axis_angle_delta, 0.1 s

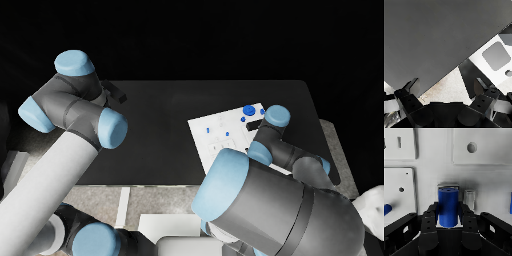R 349 -292 60, 0 0 -100, 28 -96 0, 31. L 326 253 288, -4 2 -100, -66 -75 1, 85. Camera -81 -32 942, 54 1 -84, 0 -100 -1

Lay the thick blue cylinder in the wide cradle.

right position: 0.0 0.1 -0.2; rotation: 0.23 0.96 0.17 0.1; gripper: 0.0
